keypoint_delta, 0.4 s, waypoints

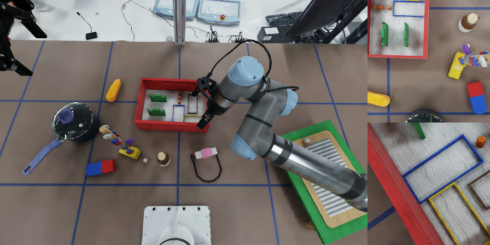R 95 655 268, -23 97 -3, 57 16 80, 87. L -291 276 247, 0 100 1, -1 1 -100, 87. Camera 788, 1 93 36, 100 -1 0

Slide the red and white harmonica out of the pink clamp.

R613543429518490463385474504 L500500500501500499501501499
